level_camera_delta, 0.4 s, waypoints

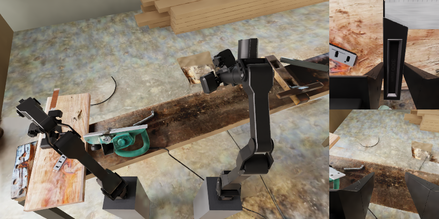R 167 568 526, -40 67 63, 86 2 52, 45. L -529 857 427, 2 100 0, -12 0 99, 24. Camera 947, -2 83 55, 100 3 0

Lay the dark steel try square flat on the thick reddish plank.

R500500500500500500499 L497500488497495497476
